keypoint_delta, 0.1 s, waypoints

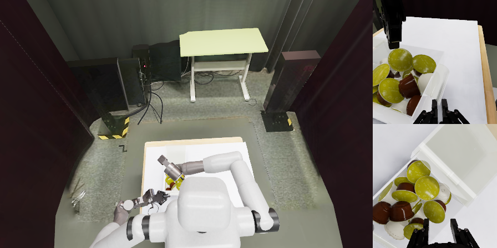R -71 1256 460, 5 96 28, 70 -24 68, 35. L -141 1330 345, 89 34 30, 32 0 -95, 7. Camera 1405, -1 82 57, 100 2 0

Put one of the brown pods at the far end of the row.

R497505497491504488513495512 L500501498498499510501499497
